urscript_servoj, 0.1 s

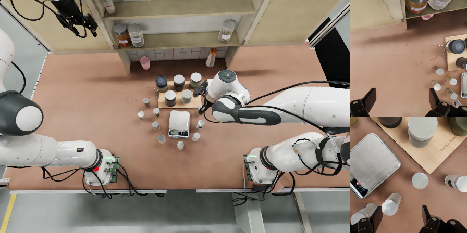R joints 26 -11 26 -145 10 140 -1, 287 -155 198, 4 9 -99, 71 -70 -3, 64. L joints 3 -3 -13 -85 -1 83 -1, 523 439 533, 2 -3 -100, -15 -99 2, 85. Camera -92 24 1048, 36 1 -93, -1 -100 -1
servoj([0.4472, -0.1845, 0.4503, -2.5269, 0.1774, 2.4480, -0.0160]) # right
rq_move(61) # right
servoj([0.0587, -0.0499, -0.2246, -1.4868, -0.0254, 1.4517, -0.0195]) # left
rq_move(0) # left

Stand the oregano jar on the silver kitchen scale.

servoj([0.4693, -0.0784, 0.5322, -2.5443, 0.0771, 2.4669, 0.1769]) # right
